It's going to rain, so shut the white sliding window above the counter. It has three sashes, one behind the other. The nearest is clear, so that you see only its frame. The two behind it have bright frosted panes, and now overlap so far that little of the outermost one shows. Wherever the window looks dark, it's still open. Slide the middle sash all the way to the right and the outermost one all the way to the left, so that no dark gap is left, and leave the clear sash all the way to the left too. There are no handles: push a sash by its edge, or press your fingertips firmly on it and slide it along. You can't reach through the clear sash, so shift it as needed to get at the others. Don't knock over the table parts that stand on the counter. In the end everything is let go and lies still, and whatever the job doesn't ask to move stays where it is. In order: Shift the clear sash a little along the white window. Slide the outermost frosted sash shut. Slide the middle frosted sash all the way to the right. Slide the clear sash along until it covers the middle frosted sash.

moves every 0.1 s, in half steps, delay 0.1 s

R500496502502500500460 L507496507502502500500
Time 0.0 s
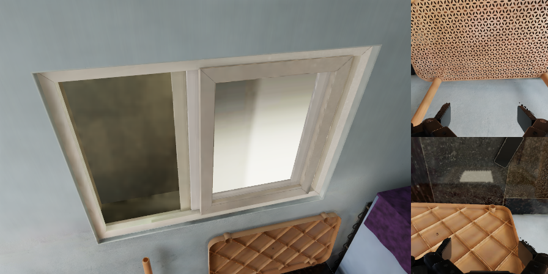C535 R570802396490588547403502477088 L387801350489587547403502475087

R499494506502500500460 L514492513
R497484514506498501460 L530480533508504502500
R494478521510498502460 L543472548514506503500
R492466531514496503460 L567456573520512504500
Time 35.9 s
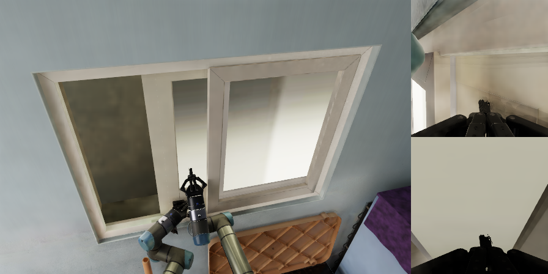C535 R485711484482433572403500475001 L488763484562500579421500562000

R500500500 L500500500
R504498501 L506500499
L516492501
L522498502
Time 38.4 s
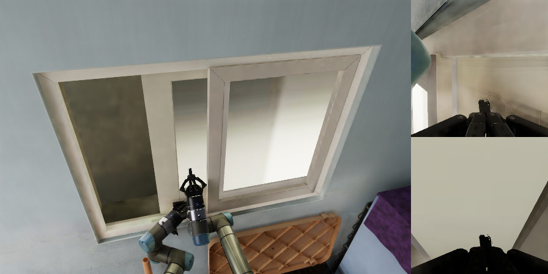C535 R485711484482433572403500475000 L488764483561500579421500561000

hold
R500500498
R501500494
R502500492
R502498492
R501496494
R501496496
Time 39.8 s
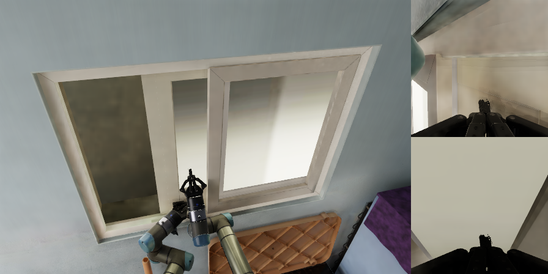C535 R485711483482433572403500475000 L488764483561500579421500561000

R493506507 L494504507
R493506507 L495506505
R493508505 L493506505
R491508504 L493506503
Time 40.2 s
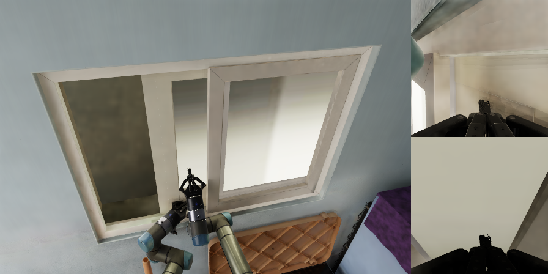C535 R484711483482433572403500475000 L487763483561500579421500561000

R491506502 L493506503
R493506503 L497506504
R497504504 L497506504
R499504504 L500504502
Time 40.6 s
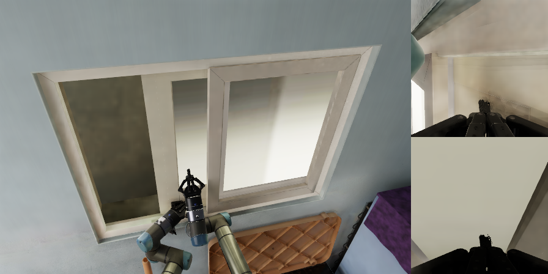C535 R483711483482433572403500475000 L486763483561500579421500561000

R499504504 L500504502
R499504504 L499506504
R499504504 L499504504
R499504504 L499504504
R499504504 L499504504
R500504502 L500504502
R500504502 L500504502
R500504502 L499504504
L499504504
L499504504
L500504502
L500504502
L499504504
L499504504
R498502502 L498506502
R496504501 L496506501
R491506502 L492506500
R489508502 L488504500
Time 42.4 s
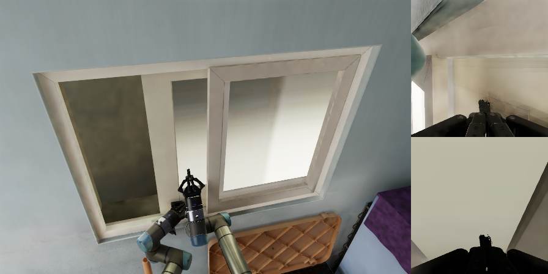C535 R482712483482433572403500475000 L486764483561500579421500561000

R487508502 L484504499
R485508501 L482502498
R484508501 L480502498
R482508500 L480502498
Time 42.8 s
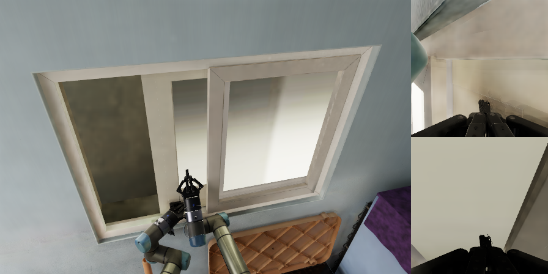C535 R481712483482432571403499475001 L484765483562500579421500562000

R482508500 L480502498
R482508500 L480502498
R482508500 L478502498
R482508500 L478502498
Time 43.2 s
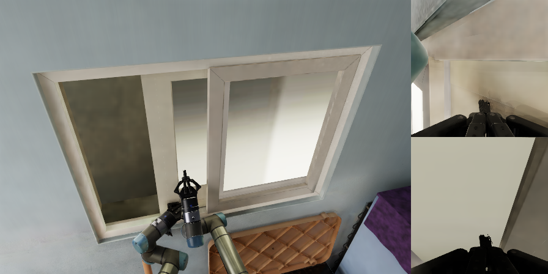C535 R478712482482432571403499475001 L481765482562500579421500562000

R482508500 L480502498
R482508500 L480502498
R482508500 L480502498
R482508500 L480502498
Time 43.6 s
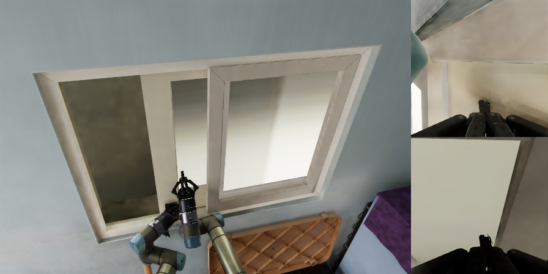C535 R475713481482432571403499475001 L478765481562500579421500562000

R482510500 L480502498
R482510500 L480502498
R482508500 L478502498
R482508500 L478502498
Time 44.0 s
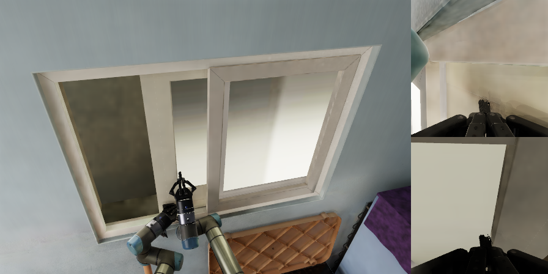C535 R472713481482432571403499475001 L475765481562500579421500562000

R482508500 L478502498
R500500500 L500500500
L500500500
R512502502 L512498502
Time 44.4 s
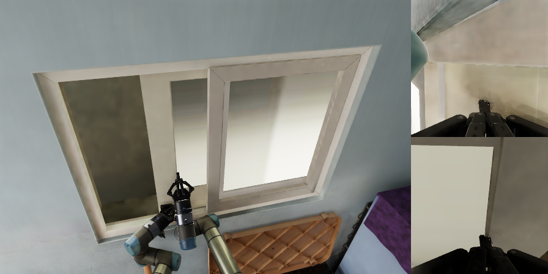C535 R471714480482433572403500475001 L473766480561500579421500561000

L518498504
L517498506
L511500504
L502504502
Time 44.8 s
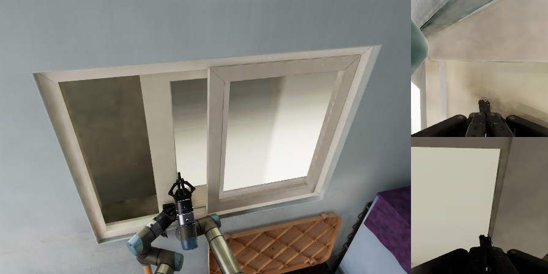C535 R472714480482433572403500475001 L476765481561500579421500561000

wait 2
R537492508
R603480515
R629476516
R584482507
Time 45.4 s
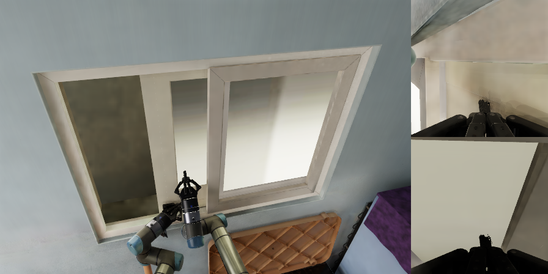C535 R478713482482433572403500475000 L476765481561500579421500561000

R524492501
R498498498
R498502500
hold
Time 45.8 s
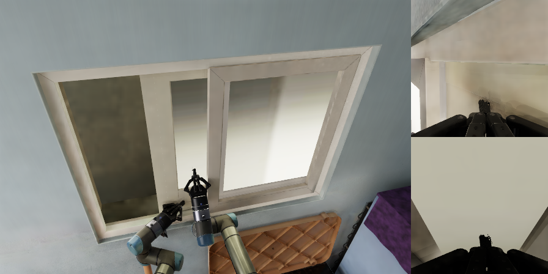C535 R489711483482433572403500475000 L476765481561500579421500561000

hold
hold
L498470498
L495412487
L489382482
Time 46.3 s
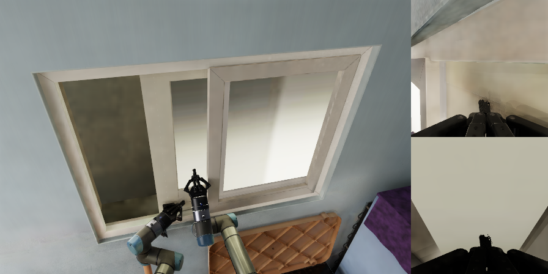C535 R489711483482433572403500475000 L476765481561500579421500561000

L488378481
L489388482
L499494496
L500494498
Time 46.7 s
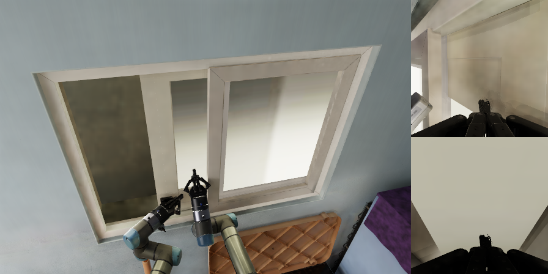C535 R489711483482433572403500475000 L475751479561500579421500561000

L500496498
L500496498
L500496498
L500496498
L500496498
L500496498
L500496498
L498496498
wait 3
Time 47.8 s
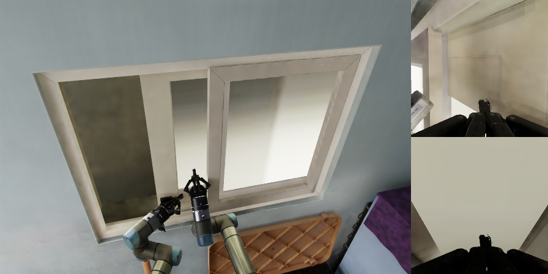C535 R489711483482433572403500475000 L475750478561500579421500561000

hold
R497500504 L497500504
R496500507 L496500507
R494502509 L494502509
R494502509 L494506511
R493504507 L492506509
R493502505 L492504509
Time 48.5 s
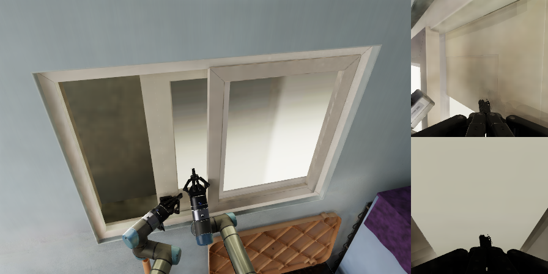C535 R488711484482433572403500475000 L473750479561500579421500561000

R493504503 L493506507
R493502503 L493506505
R496502501 L495504503
R498502502 L497504504
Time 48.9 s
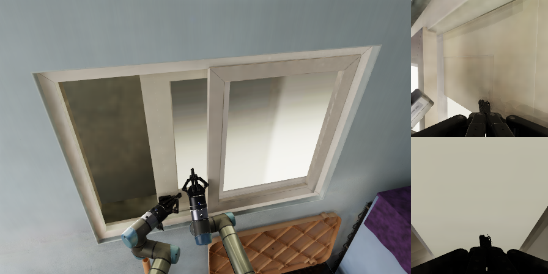C535 R487711484482432572403500475000 L472750480561500579421500561000

R500504502 L500504502
R500502502 L500504502
L500504502
L500504502
L500504502
L500504502
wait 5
R498502502 L498502502
R496504501 L496504501
R492504500 L492504500
R489506502 L488504500
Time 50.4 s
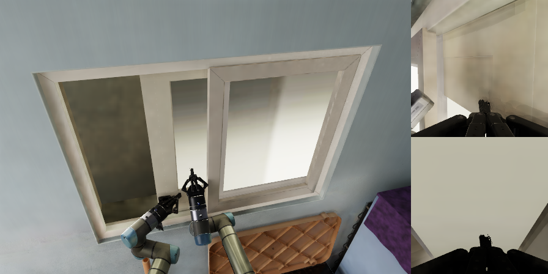C535 R486712484482433572403500475000 L472751480561500579421500561000

R487506502 L484504499
R485506501 L480502498
R484508501 L478500500
R484508501 L478500500
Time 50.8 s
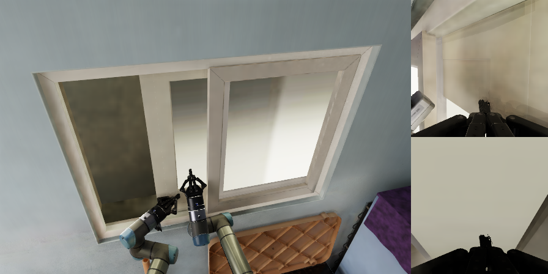C535 R484712484482432571403500475001 L470751479562500579421500562000

R484508501 L476500499
R484508501 L474500499
R484508501 L474502499
R484506501 L474502499
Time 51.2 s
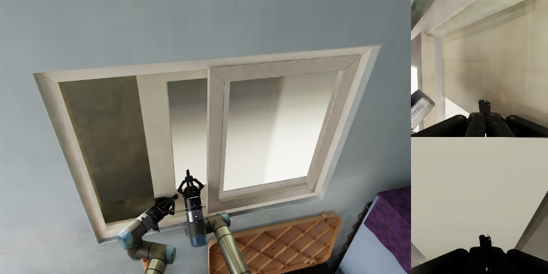C535 R482712483482432571403500475001 L468751479562500579421500562000

R484506501 L474502499
R484506501 L476502499
R484508501 L476502499
R484508501 L474502499
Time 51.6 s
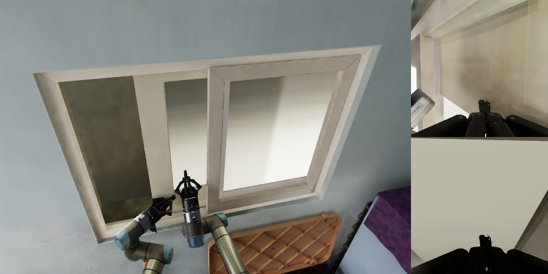C535 R479713482482432571403500475001 L465752478562500579421500562000

R484508501 L474502499
R484508501 L474502499
R485506501 L476502499
R484506501 L476502499
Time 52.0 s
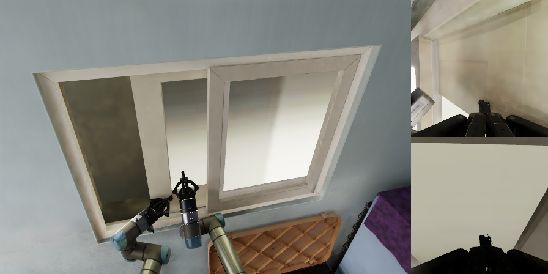C535 R476714481482432571403500475001 L461752477562500579421500562000

R484506501 L476502499
R484508501 L474504499
R484508501 L474504499
R484508501 L474504499
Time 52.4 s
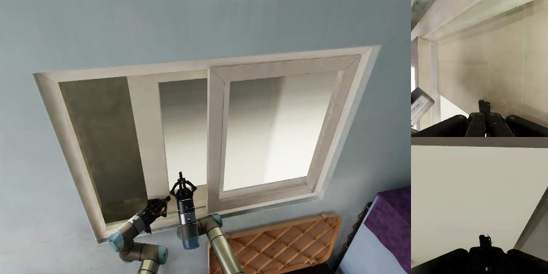C535 R473714481482432571403500475001 L458752477562500579421499562000

R500500500 L500500500500500500500
R500500500 L500500500
R504500501 L506498499
L516492501
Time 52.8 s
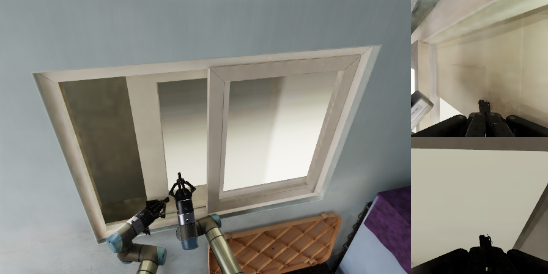C535 R472714481482433572403500475001 L458754476562500579421500562000

L512496500
L510496500
L502496500
hold
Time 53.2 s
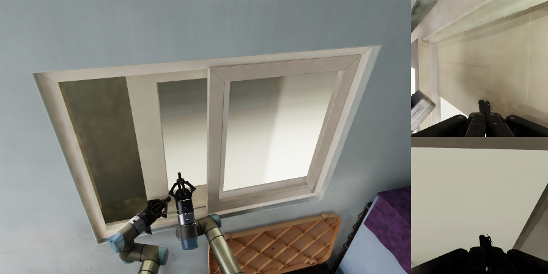C535 R472714481482433572403500475001 L459753477562500579421500562000

hold
L502496498
L502496498
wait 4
L496500497
L491502492
L490502490
L491502492
L496500497
hold
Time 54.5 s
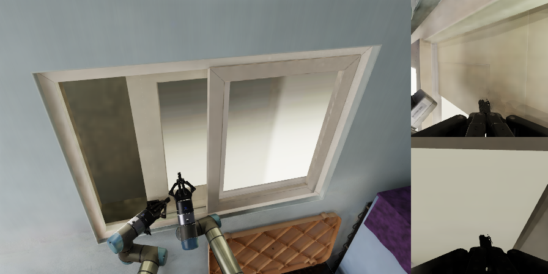C535 R472714481482433572403500475001 L458753476562500579421500562000

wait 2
R500498498
R501498494
R502498492
R502498492
R501498496
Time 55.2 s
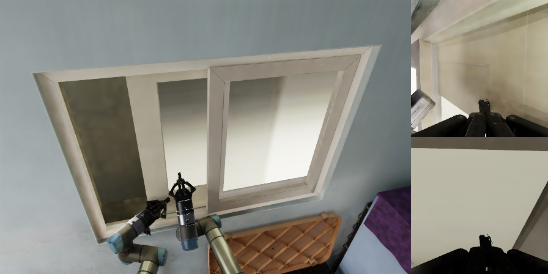C535 R472714480482433572403500475001 L458753475562500579421500562000

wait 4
R500500500 L498500502
R497500504 L497500504
R495502505 L495500505
R493504505 L495504505
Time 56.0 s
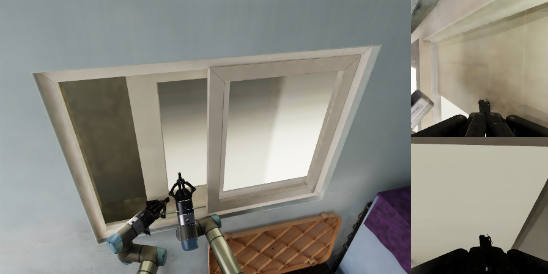C535 R472714480482433572403500475001 L458753475562499579421499562000

R493506505 L493506505
R491506504 L493506505
R491506502 L493506505
R491504502 L493504505
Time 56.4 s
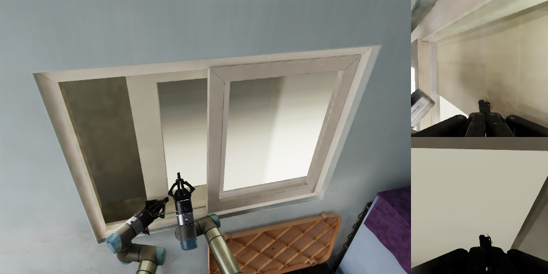C535 R471714480482433572403500475001 L456753476562499579421499562000

R496504501 L495504503
R497504504 L499504504
R497504504 L502504502
R499502504 L502504502
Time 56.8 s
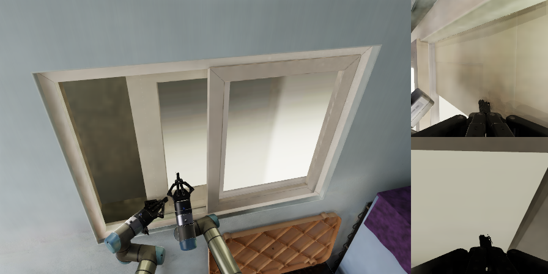C535 R470714480482432572403500475001 L456753476562499579421499562000

R499504504 L502504502
R499504504 L499504504
R499504504 L499504504
R499504504 L500504502
R499504504 L500504502
R499504504 L500504502
R499504504 L500504502
R499504504 L500504502
R499504504 L500504502
R499504504 L500502502
R499504504
R497506504 L498504502
R496506501 L496504501
R491508502 L492504500
R487510502 L488504500
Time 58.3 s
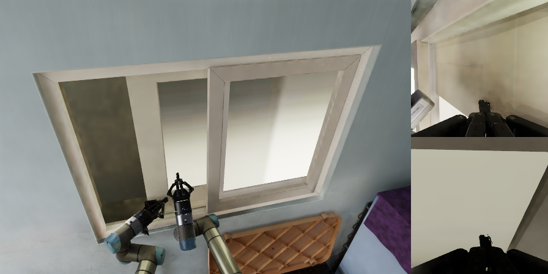C535 R470715480482432572403500475001 L456754476562499578422499562000

R485508501 L484504499
R484508501 L482504498
R484508501 L480502498
R482510500 L478502498
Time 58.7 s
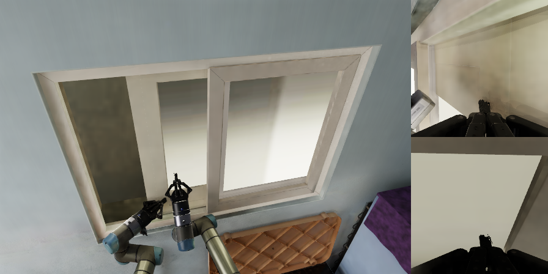C535 R468715480482432571403499475001 L454754475562499578422499562000

R482510500 L478502498
R482508500 L478502498
R482508500 L478502498
R482508500 L478502498
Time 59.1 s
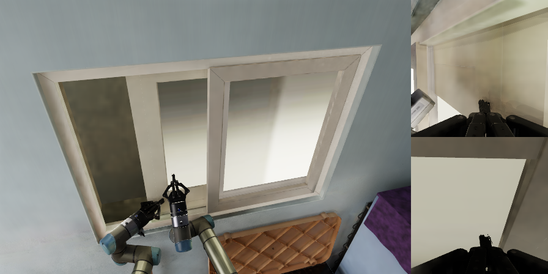C535 R465716479482432571403499475001 L451754475562499578422499562000

R482508500 L476502497
R482508500 L478502498
R482508500 L476502497
R482508500 L478502498
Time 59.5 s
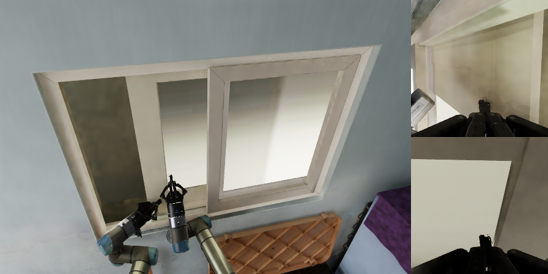C535 R462716478482432571403499475001 L448755474562499578422499562000

R482508500 L478502498
R482508500 L478502498
R482508500 L478502498
R482508500 L476502497
